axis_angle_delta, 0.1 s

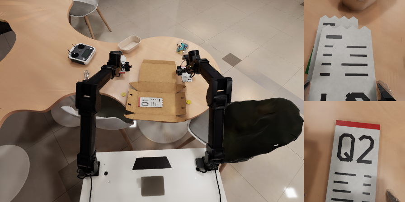R 588 -267 53, 53 2 -85, 4 -100 0, 86. L 630 187 86, 77 -3 -64, -3 -100 1, 70. Camera -145 12 875, 53 -3 -85, -5 -100 1

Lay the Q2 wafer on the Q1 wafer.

right position: 0.5 -0.6 0.0; rotation: -0.17 0.39 -0.90 2.6; gripper: 8.8
left position: 0.0 0.0 0.0; rotation: 0.65 -0.74 -0.15 0.2; gripper: 6.3
